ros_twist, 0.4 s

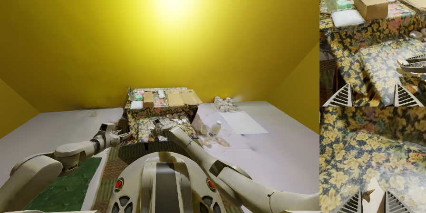R 572 96 44, 59 39 -71, 55 -84 -1, 35. L 419 277 213, 74 -20 -64, -26 -97 0, 67. Base. Camera 42 24 756, 78 0 -63, 0 -100 -1

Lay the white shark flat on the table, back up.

right_twist: {linear: {x: 0.005, y: -0.013, z: -0.042}, angular: {x: -0.02, y: -0.01, z: -0.02}}
right_gripper: {position: 0.023}
left_twist: {linear: {x: 0.000, y: 0.000, z: 0.000}, angular: {x: 0.00, y: 0.00, z: 0.00}}
left_gripper: {position: 0.068}
cmd_vel: {linear: {x: 0.000, y: 0.000}, angular: {z: 0.000}}
